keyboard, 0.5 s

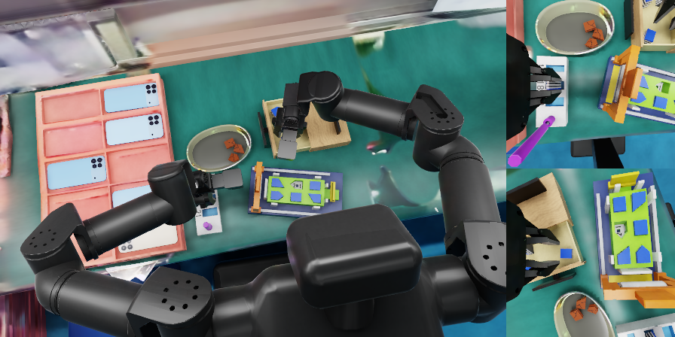R 102 1110 402, 0 100 0, -99 0 15, 34. L -124 1122 215, 16 99 2, 15 0 -99, 18. Camera 1175, 0 97 26, 100 0 0

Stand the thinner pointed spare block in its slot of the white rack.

L> a3 f3 s3 x14
